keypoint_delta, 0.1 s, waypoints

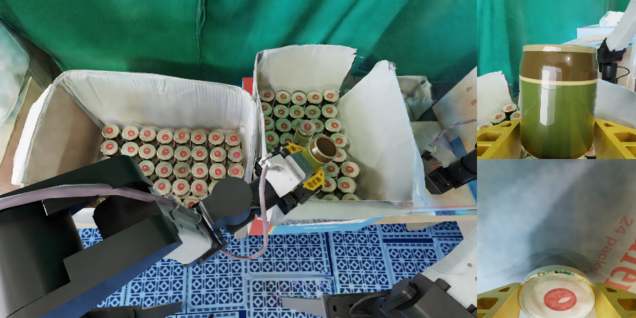R 616 711 289, 0 100 -1, 91 0 41, 48. L 142 427 213, 83 -5 56, 56 6 -83, 48. Camera 888, 3 89 46, 100 -3 0

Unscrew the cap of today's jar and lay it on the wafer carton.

R496506496539501516458501479 L500500500476497536526502462
